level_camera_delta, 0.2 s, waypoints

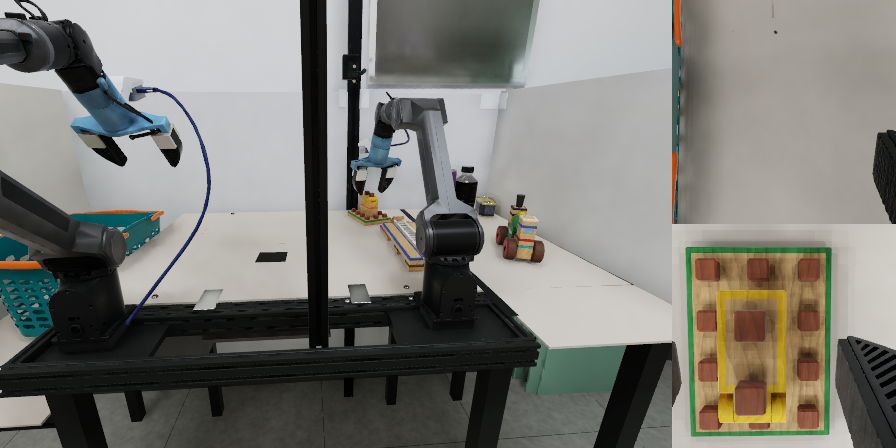R 113 218 1043, -13 94 32, 92 -1 40, 65. L -387 81 681, 1 74 67, 100 -1 -1, 95. Camera 318, 0 31 95, 100 0 0

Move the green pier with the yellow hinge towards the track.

R495498500500501501501 L500500500500500500501
